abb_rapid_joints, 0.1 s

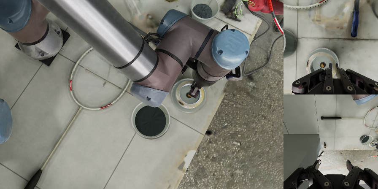R joints 44 -126 111 -94 -70 -42, 374 -266 418, 46 1 -89, 1 100 2, 88. L joints 89 -67 112 -135 -90 0, 545 323 23, 0 0 -100, 0 100 0, 14. Camera 484 62 776, -10 18 -98, 87 50 0
T_ROB_R: MoveAbsJ [43.7,-125.9,110.8,-93.5,-70.1,-41.8], vmax, fine, tool0;
T_ROB_R: g_MoveTo 87.6;
T_ROB_L: MoveAbsJ [88.8,-66.8,112.0,-134.5,-89.8,-0.4], vmax, fine, tool0;
T_ROB_L: g_MoveTo 13.6;

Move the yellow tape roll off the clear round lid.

T_ROB_L: MoveAbsJ [88.9,-69.0,110.7,-131.0,-89.9,-0.3], vmax, fine, tool0;
T_ROB_L: g_MoveTo 0.3;
